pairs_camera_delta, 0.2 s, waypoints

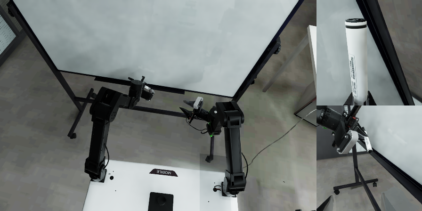R 145 -4 1137, -87 -44 21, 48 -74 47, 45. L -120 -133 1195, 4 -49 87, -51 74 44, 14. Camera 980, 2 -51 -86

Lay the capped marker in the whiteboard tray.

R: position x=+0 y=-1 z=-2 rotation rx=-0.2 ry=-0.2 rz=+0.0 grip=+1 | L: position x=-34 y=-7 z=+19 rotation rx=-2.5 ry=-1.7 rz=-2.7 grip=-14
